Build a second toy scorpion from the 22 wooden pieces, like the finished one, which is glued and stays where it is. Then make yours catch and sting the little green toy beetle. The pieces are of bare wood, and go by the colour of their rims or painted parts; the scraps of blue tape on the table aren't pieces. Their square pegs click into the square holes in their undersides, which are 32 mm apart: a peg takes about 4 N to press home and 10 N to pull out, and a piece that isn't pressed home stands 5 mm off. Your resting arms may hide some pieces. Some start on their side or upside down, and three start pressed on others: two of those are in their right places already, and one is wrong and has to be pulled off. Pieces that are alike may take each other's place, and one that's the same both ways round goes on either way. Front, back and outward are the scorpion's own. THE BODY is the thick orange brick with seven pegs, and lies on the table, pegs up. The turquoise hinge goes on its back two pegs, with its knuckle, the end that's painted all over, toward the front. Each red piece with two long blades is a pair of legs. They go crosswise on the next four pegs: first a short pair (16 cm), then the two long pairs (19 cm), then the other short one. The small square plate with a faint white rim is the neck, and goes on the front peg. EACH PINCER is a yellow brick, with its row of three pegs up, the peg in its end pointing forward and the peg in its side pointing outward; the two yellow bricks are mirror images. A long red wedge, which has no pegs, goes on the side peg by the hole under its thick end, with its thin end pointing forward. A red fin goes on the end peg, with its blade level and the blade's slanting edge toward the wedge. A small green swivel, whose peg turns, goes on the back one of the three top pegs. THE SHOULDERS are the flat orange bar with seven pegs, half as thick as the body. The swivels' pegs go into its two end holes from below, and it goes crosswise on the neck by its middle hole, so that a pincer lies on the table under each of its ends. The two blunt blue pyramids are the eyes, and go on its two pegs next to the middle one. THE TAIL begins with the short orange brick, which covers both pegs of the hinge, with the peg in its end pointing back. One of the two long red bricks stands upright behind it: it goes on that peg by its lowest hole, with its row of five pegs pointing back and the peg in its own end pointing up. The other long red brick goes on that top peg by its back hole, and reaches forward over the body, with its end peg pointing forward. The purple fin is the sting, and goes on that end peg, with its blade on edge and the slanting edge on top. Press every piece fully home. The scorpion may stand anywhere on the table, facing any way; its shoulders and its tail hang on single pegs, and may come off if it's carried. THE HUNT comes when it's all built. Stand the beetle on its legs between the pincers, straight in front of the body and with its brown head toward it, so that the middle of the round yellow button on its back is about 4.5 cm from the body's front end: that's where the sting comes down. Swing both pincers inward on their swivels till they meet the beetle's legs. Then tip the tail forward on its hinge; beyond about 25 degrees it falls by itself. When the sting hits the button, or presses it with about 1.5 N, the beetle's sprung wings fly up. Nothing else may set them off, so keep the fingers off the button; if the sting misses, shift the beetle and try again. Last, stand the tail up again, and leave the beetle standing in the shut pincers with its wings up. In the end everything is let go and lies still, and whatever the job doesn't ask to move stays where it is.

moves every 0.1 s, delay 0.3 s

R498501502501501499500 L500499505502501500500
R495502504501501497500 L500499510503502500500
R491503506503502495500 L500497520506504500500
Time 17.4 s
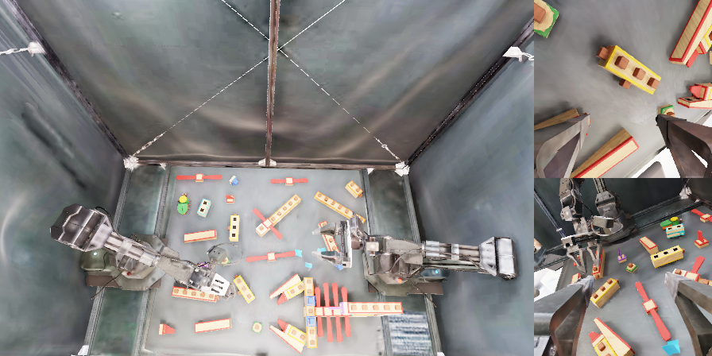C564 R541747311401513507511535593068 L470791279546588488418547534069

R487501509504502493500 L501495529508504500500
R483502511504503491500 L499493537510506501500
R481502513505503490500 L498491541511507501500
R485501510505502492500 L498493532508505501500
R485502509505502492492 L497492532508505501490
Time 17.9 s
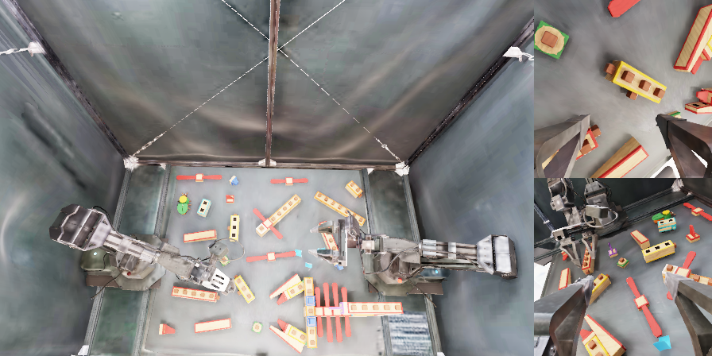C564 R537750314403522511518531593068 L470790287543590493420542543069

R484504509506501490492 L494492536509507502490
R483505509505502489494 L494491540510507502494
R483505510504501488492 L492491541510507503492
R483506509505501487493 L490492541510508504493
R484507508505500487500 L489491541510508504500
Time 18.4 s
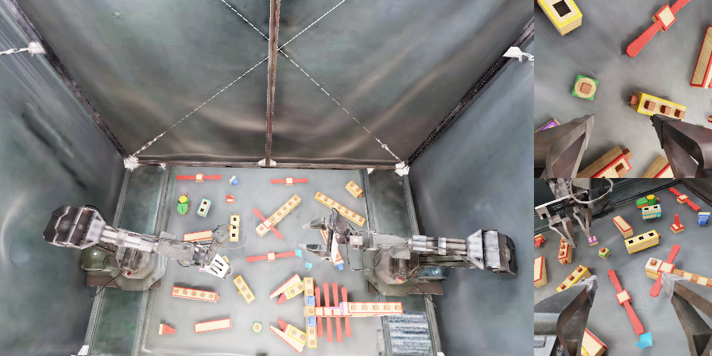C564 R532754319408536516525522594061 L468788301540592501424533556060

R484508507505499487493 L489491540509508505493
R485509506504499486493 L489491540509509505493
R485507505502499487500 L491490538508508505495
R486507503502499487493 L491489538507508505493
R487509501502498487493 L490488539507509505494
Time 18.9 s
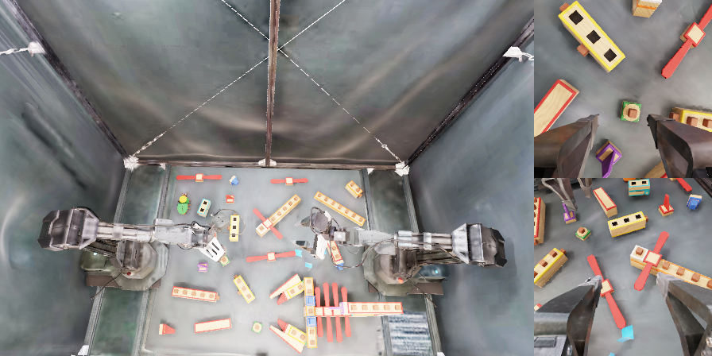C564 R526761323419554520530508595050 L462787319532594510431517570049

R488508501502498488500 L490489537506508504500
R489508500502496487500 L489489537506508505500
R488508499502496487500 L489489538506509505500
R489507498502496488500 L489490536505509505500
R490507497501496488500 L489491537504508505500
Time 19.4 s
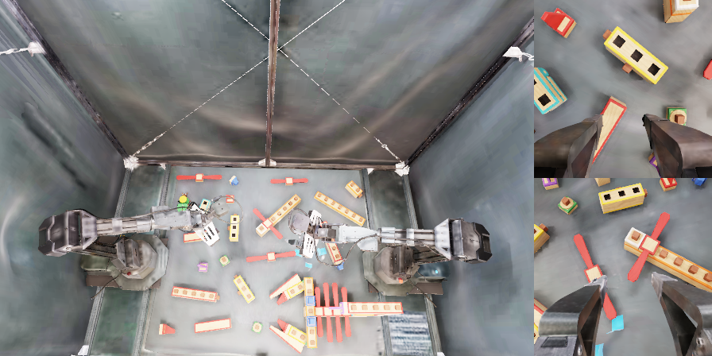C564 R522768324433571520528499596041 L455785334524596515441502581041

R490507496501495487500 L488492539504509506500
R491505496501495488500 L489493537503508506500
R492505494500495489500 L490495539502508506500
R493505494499494489500 L491497541502509506500
R493506494499494489500 L491497543502509505500
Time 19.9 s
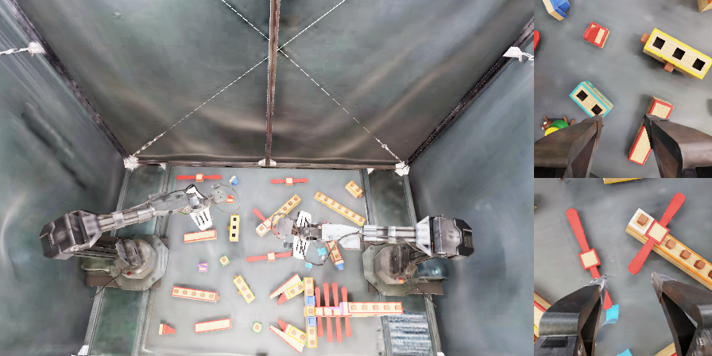C564 R519776323452586517520492598041 L448782351515597518457490590041

R494505492499494489500 L490499544501508505500
R494504491499494490500 L490499544501508504500
R494502491499493491500 L490500541501507504500
R494502492498493491500 L488501541501507504500
R494502492498494491500 L486502541500507504500
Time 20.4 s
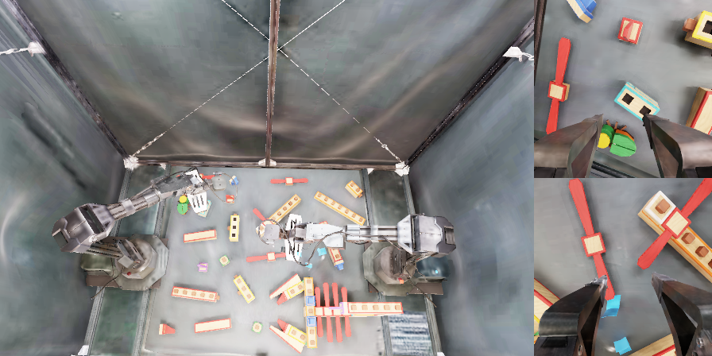C564 R518782320467594512511491599041 L443784366507598517472486595041

R495500492498495493500 L487501535500506503500
R496499491498494493500 L485502535500505502500
R495499490497493492500 L483503535500506502500
R496499492498495495500 L488500528500504501500
R496499492498495495500 L487502526500504501500
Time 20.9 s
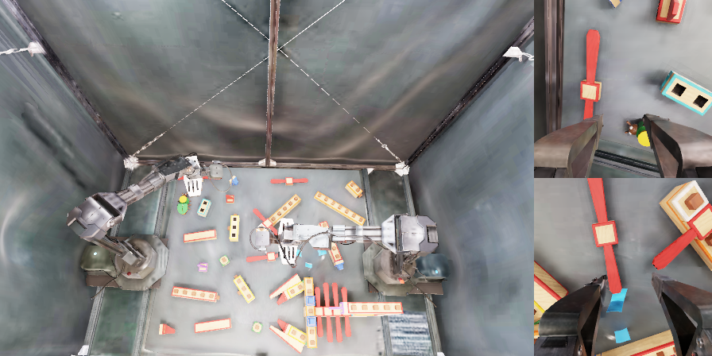C564 R517787317484599506499494600041 L436787382501599515486486598041

R496501492498494495500 L487505527500505501500
R495499493498495497500 L490503521501503500500
R495502494498496498500 L490506519501501500500
R496506495498497498500 L494508516501503500500
R496504496499497499500 L496506514
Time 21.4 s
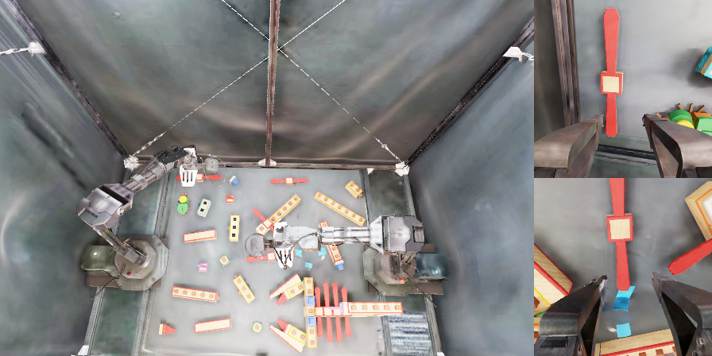C564 R518791313495600501491498600041 L430791391498599512495488599041

R496504497 L497506512
R495503497 L500507509
R495503498 L501507506
R497500498 L500504504
R498500499 L499504503
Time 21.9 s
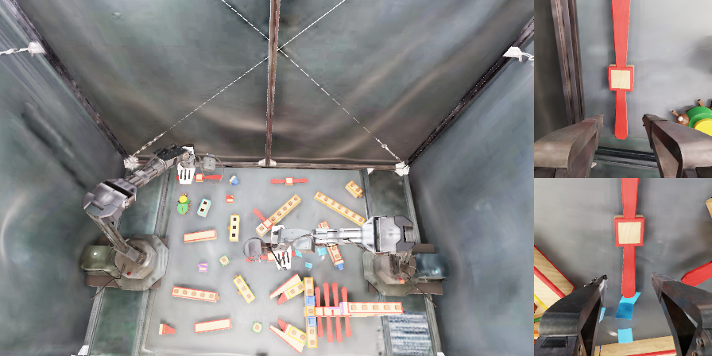C564 R517797312500600499488501599041 L427796395497599511497489599041

R499501499 L499505502
R498502499 L500506502
R498499499 L499504502
R499499499 L499503502
R499499498 L499503502
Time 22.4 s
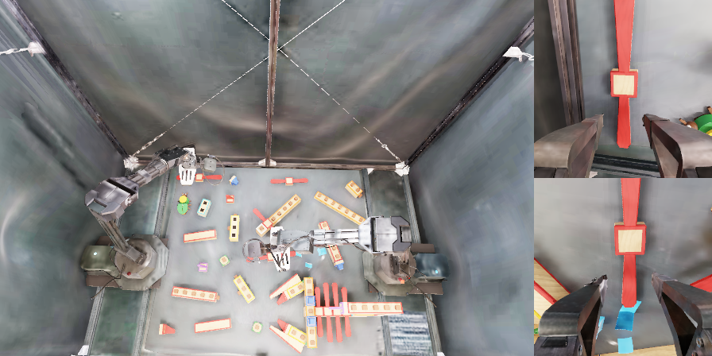C564 R517800312499600499488501599041 L427800396498599512498488599041

R498497499 L499501501
R499495498 L499499502
R499494499 L499498502
R499494498 L500497502
R498493499 L499497502
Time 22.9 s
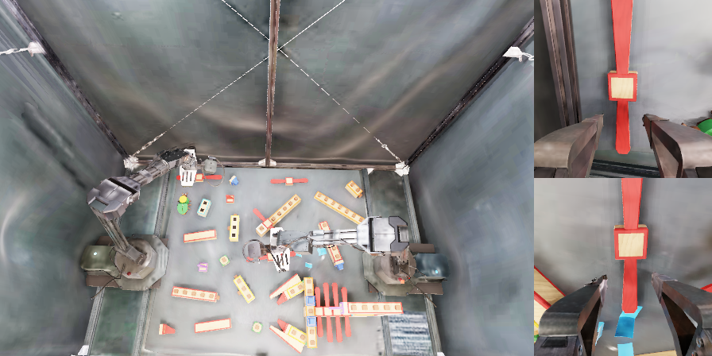C564 R517802312499600499488501599041 L427802396498599512498488599041

R498493499 L500497502
R498492499 L500497502
R498493498 L500497502
R498493499 L500497502
R498492499 L499498501
R498493499 L500497502
R498493499 L500497502
R498492499 L500497502
R498492499 L499497502
R498493499 L499497502
R498493499 L500497502
R498493499 L499497502
R498493499 L500496503
R498493499 L499497502
R498492499 L500497502
R498492499 L499497502
R499493499 L500497502
R498493499 L499497502
R498493499 L499497502
R498493499 L500497502
R498493499 L499502504
R498493499 L498507505
R498493499 L498511505
R498493499 L498511504502499499500
R498493499 L499510503
R498493499 L499506503
R498493500 L499505502
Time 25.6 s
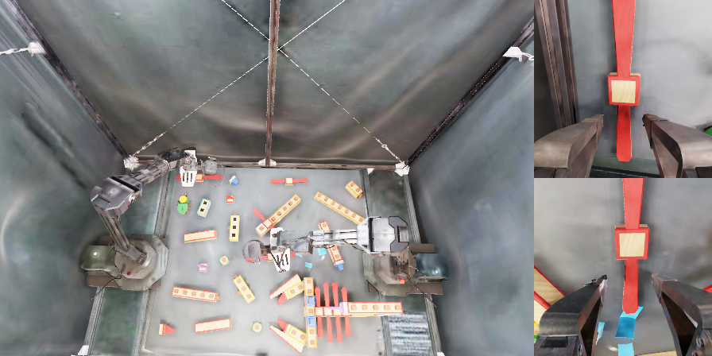C564 R517803312499600499488501599041 L427806396498599512498488599041

R498493499 L500504503
R498494500 L499507502
R498493500 L499507501
R499493500 L499509501
R498494500 L498511501
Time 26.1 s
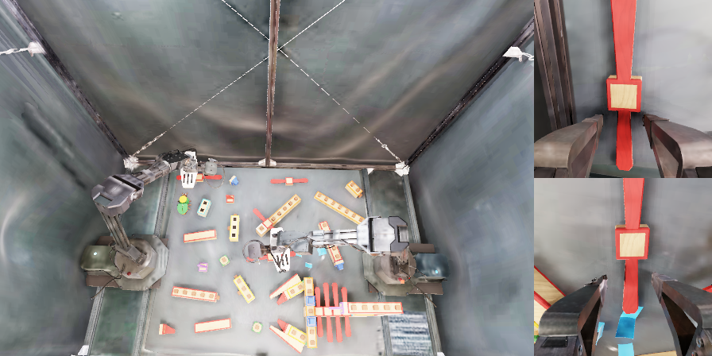C564 R517803312499600499488501599041 L427808397498599514498486599041

R499494500 L498511500
R498493500 L500500500500500500500
R498493500 L500500500
R498493500 L500500499
R498493500 L499499499
R498494500 L499499499
R498494500
R498493500 L499495499
R498493500 L499489500
R498493501 L500483500
R499494500 L502477503
R498494500 L503474505503500498500
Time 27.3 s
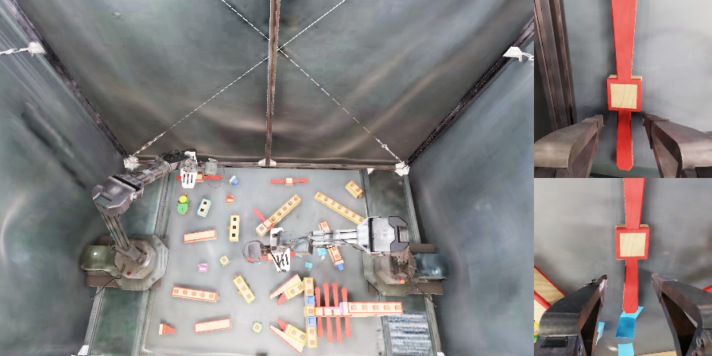C564 R517803312499600499487501599041 L427808396498599513498487599040

R498494500 L504475506503500498500
R498493500 L504478507503500498500
R499494500 L504481507503500498500
R498493500 L505485506503500498500
R498493500 L504487506503500498500
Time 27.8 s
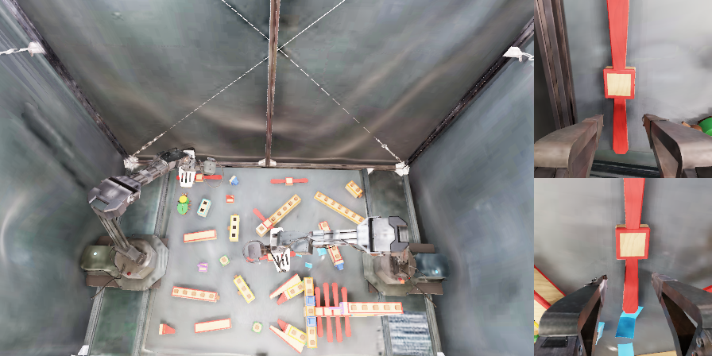C564 R517803312499600499487501599041 L426803395496599511498489599040

R499494500 L505488506503500498500
R499494500 L504488507503500498500
R498493500 L505489506503500498500
R498495500 L505488506503500497500
R500497500 L504489506503500498500
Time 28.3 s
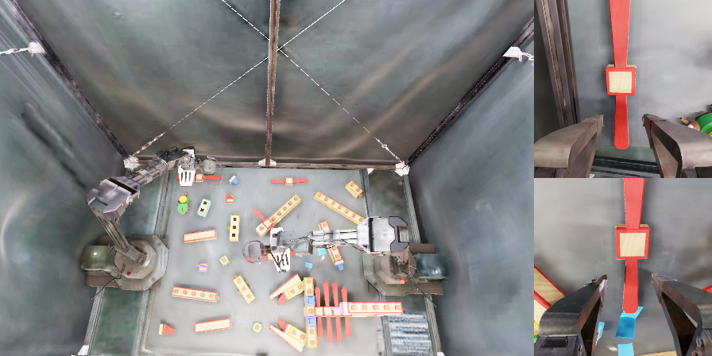C564 R517802312499600499487501599041 L426802395496599511498489599040

R499496500 L504489506503500498500
R499496500 L503490506503500498500
R499496500 L504489506503500498500
R500497500 L504489506503500498500
R499497500 L504489506503500498500
R499498500 L504489506503500498500
R499498500 L504490506503500498500
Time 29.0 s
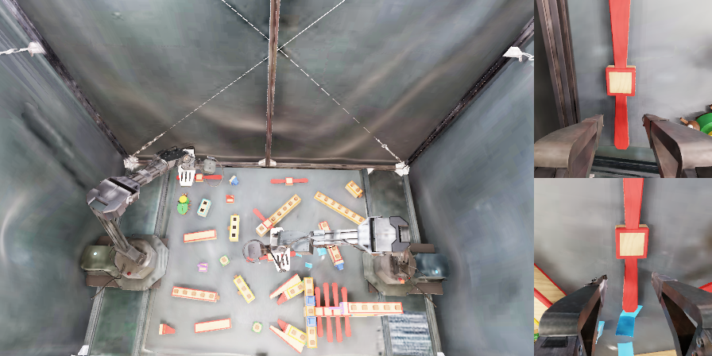C564 R517802312499600499487501599041 L426802395496599511498489599040

R499497500 L504489507503500498500
R499498501 L504490505503500498500
R499498500 L504489506503500498500
L504490506503500498500
L503490506503500498500
L504489506503500498500
L504490506503500498500
L503490506503500498500
L503490506503500498500
L504490506503500498500
L504489506503500498500
L504490506503500498500
L504490507504500498500
L505490507504500498500
L504491506503500498500
L505490505503501498500
L505491505503500498500
L504491505503500498500
